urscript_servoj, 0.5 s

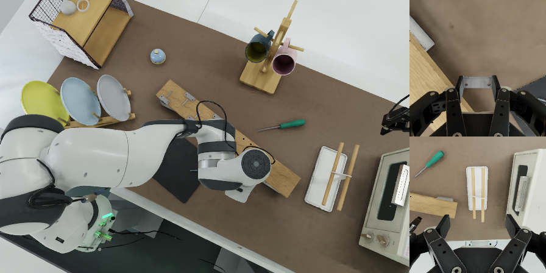R joints -1 6 6 -79 -2 82 6, 565 -369 381, -5 -5 -100, 0 -100 5, 88. L joints -12 18 -48 -117 19 130 69, 357 -64 75, 2 -1 -100, -70 72 -2, 45. Camera 228 16 979, 23 10 -97, 41 -91 0
servoj([-0.0253, 0.1096, 0.1025, -1.3751, -0.0417, 1.4270, 0.1027]) # right
rq_move(0) # right
servoj([-0.2156, 0.3179, -0.8346, -2.0383, 0.3230, 2.2654, 1.2104]) # left
rq_move(123) # left

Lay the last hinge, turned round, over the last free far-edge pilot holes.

servoj([-0.2622, 0.3219, -0.7591, -1.9645, 0.2709, 2.1968, 0.8266]) # left
rq_move(241) # left
